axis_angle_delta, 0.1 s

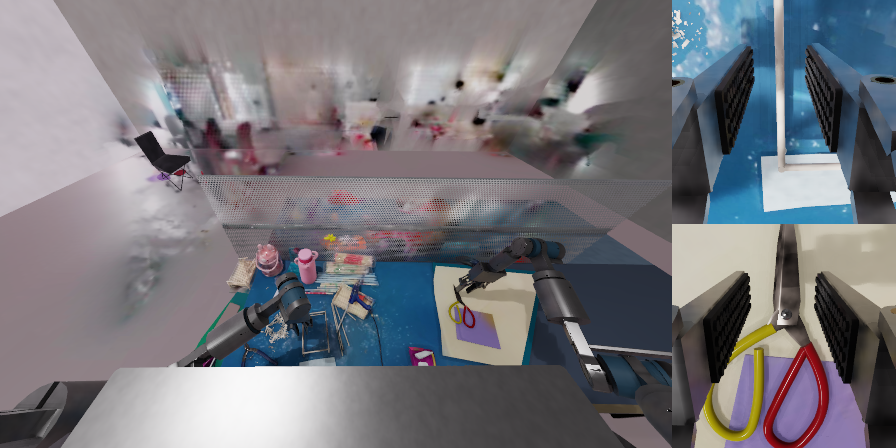R 495 -583 81, 15 -2 -99, -14 -99 0, 35. L 333 132 57, 0 0 -100, 13 -99 0, 28. Base. Camera 52 4 866, 75 -1 -66, -1 -100 0

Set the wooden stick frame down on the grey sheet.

right position: 0.0 0.0 0.0; rotation: 0.11 0.93 0.35 0.1; gripper: 3.6
left position: 0.0 -0.1 -0.3; rotation: -1.00 0.02 -0.03 0.1; gripper: 3.0
base: 0.0 0.0 0.0
